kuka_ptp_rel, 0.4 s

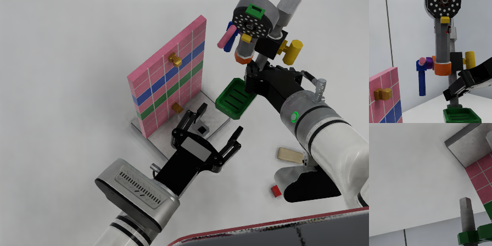R joints 10 110 -137 -113 -22 65 252, 410 -113 209, 80 14 -58, -1 98 21, 16. L joints -11 -107 159 78 -60 32 36, 327 -32 202, 70 -69 -17, -70 -71 0, 58. Camera 100 55 831, 35 -6 -93, -16 -99 0

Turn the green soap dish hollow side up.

R: GRIP(0.0)
L: PTP_REL {A1 1.00, A2 0.10, A3 -0.51, A4 0.14, A5 1.68, A6 -0.41, A7 -0.73}
L: GRIP(59.0)
